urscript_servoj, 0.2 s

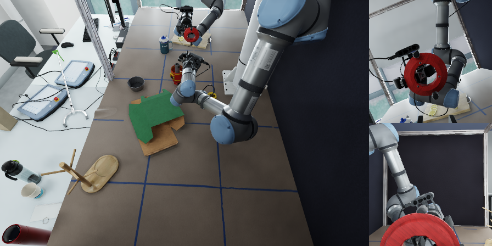R joints 37 -55 80 27 113 27, 417 -19 365, 1 100 3, 100 -1 0, 27. L joints -38 -115 -83 -214 -116 -5, 389 113 319, -1 -100 -3, -92 2 -38, 35. Camera 397 1103 1008, 1 -57 -82, -100 -3 1
servoj([0.6501, -0.9674, 1.3972, 0.4745, 1.9712, 0.4756]) # right
rq_move(175) # right
servoj([-0.6620, -2.0080, -1.4407, -3.7320, -2.0259, -0.0811]) # left
rq_move(152) # left

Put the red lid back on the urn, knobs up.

servoj([0.6501, -0.9675, 1.3986, 0.4724, 1.9720, 0.4754]) # right
rq_move(255) # right
servoj([-0.6433, -2.0349, -1.4334, -3.7073, -2.0130, -0.0670]) # left
rq_move(153) # left
